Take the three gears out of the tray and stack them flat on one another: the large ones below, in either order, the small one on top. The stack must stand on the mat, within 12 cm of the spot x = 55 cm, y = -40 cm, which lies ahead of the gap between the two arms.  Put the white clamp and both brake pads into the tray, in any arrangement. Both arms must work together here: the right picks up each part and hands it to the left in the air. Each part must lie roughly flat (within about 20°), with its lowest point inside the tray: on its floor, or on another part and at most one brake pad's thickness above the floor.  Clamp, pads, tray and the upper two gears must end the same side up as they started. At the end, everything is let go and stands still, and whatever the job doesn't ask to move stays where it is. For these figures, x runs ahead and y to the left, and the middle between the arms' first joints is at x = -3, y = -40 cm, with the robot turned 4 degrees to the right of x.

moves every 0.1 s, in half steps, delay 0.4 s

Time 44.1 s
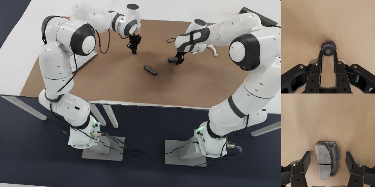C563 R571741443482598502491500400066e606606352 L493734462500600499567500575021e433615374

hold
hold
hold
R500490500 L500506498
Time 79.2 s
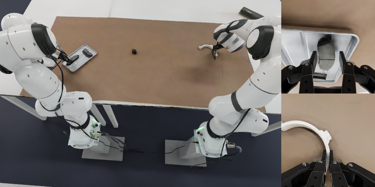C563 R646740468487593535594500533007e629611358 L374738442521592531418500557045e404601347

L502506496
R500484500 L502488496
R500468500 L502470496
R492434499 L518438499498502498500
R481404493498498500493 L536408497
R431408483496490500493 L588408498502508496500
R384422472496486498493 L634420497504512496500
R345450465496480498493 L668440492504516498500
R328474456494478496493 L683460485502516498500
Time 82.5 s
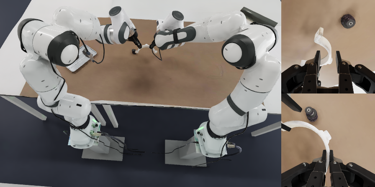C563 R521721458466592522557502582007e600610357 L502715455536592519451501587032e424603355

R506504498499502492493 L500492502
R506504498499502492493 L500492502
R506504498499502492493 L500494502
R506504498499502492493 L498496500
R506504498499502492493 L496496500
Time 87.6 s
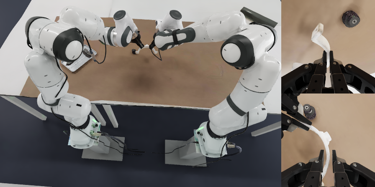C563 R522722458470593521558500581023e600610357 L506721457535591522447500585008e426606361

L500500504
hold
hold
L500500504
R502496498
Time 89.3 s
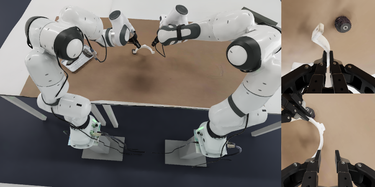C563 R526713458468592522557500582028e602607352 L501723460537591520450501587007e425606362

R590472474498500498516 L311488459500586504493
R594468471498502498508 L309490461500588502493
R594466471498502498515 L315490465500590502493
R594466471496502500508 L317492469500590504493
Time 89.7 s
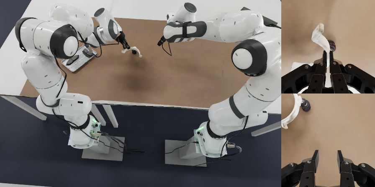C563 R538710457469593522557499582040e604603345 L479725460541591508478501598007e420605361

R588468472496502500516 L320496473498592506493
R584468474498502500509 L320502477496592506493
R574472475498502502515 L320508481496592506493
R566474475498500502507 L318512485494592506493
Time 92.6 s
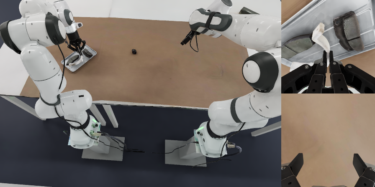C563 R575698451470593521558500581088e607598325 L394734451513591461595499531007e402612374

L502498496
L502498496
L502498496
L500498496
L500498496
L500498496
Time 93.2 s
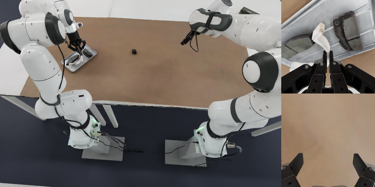C563 R575698451470593521558500581088e607598325 L395734451513591461595500531007e402612374

L502498496
L502498496
L502498496
L500498496
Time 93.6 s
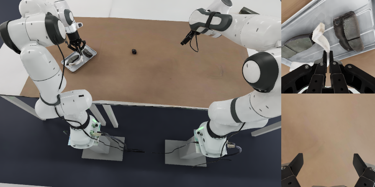C563 R575698451470593521558500582088e607598325 L395734451513591461595500532007e402612374

L500498496
L500498496
L500508496
L500518498
L500524500
L500530502
L498528506
L499526508
L499524510
L499522512
L497520512
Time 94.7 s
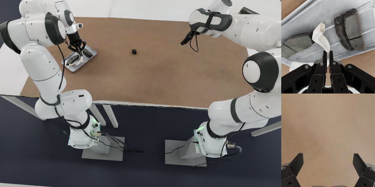C563 R575698451470593521558500582088e608598325 L395735450513591460595500532007e402612374

L497520512
L497520512502500502514
L499520512502500502511
L499520512502500500511
L499520514
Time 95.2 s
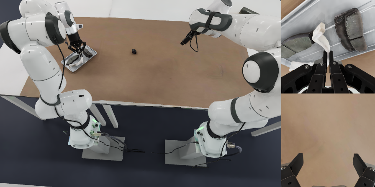C563 R575698451470593521558500582088e608598325 L395735450513591460595500532007e401612374

L501520514
L501520514
L501520514
L501520514
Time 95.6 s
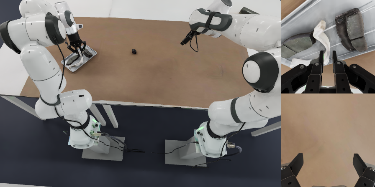C563 R575698451470593521558500582088e608598325 L395735450513591460595501532019e401612374

L501520514
L501518512
L501514510
L501508508
L501486508
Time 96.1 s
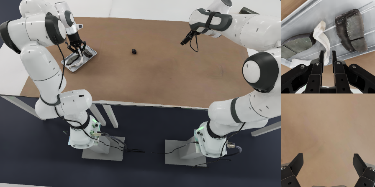C563 R575698451470593521558500582088e608598325 L395736450512591460595501532018e401612375

L501466508
L488434507
L476404502
L434388497500500500507
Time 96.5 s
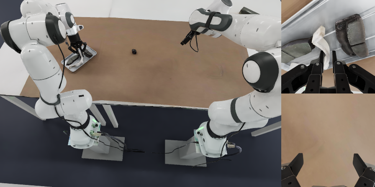C563 R575698451470593521558500582088e608598325 L395738450513591461595501532018e401613376

L393384494500502500507
L369396489500502498531
L363408490498504498525
L383424490498504496540
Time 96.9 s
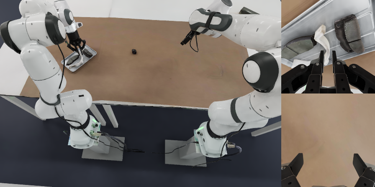C563 R575698451470593521558500582088e608598325 L393732452513591461595501532018e401612375

L403436495498506496532
L432452499498506496539
L450464500498506498527
L472478500496506498519
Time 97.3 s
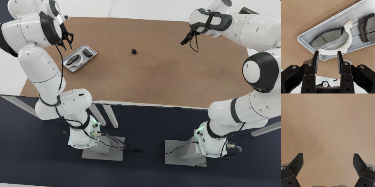C563 R575698451470593521558500582088e608598325 L375718452512592462594501534043e398610371

L484488499496506498507
L492492499496506496500
L494494498496506496500
L494492498496506496500
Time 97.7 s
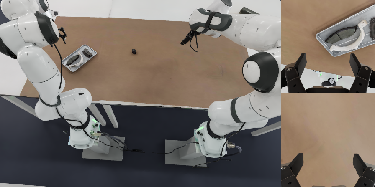C563 R575698451470593521558500582088e608598325 L364711451512592463594501534085e396610370

L494492498498506496500
L494490498498506496500
L494490498498506496500
L494490498498506496500
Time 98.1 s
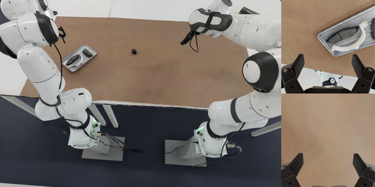C563 R575698451470593521558500582088e608598325 L363711452512592462594502534088e396611371

L496490496498506496500
L496492496498504496500
L496492496498504496500
L496492496498504496500
L496492496498504496500
L496492496498504496500
L496492498
L496494500
L500496502
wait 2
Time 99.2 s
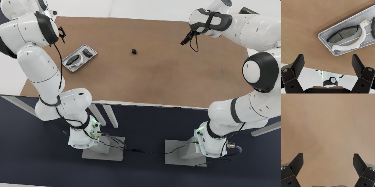C563 R575698451470593521558500582088e608598325 L363711451512592462594501533088e396611371

hold
hold
hold
hold
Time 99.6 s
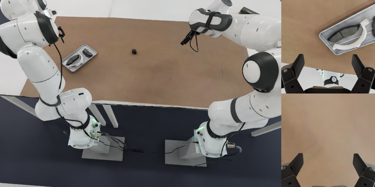C563 R575698451470593521558500582088e608598325 L362710451512591461595501532088e395611371

hold
hold
hold
hold
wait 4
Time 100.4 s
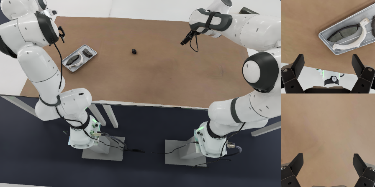C563 R575698451470593521558500582088e608598325 L363710451512591461595501532088e395611371

hold
hold
hold
hold
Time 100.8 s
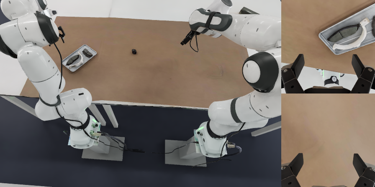C563 R575698451470593521558500582088e608598325 L363710451512591461595501532088e395611371

hold
hold
hold
hold
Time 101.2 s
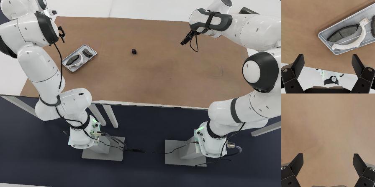C563 R575698451470593521558500582088e608598325 L363710451513591461595500532088e395611371

done
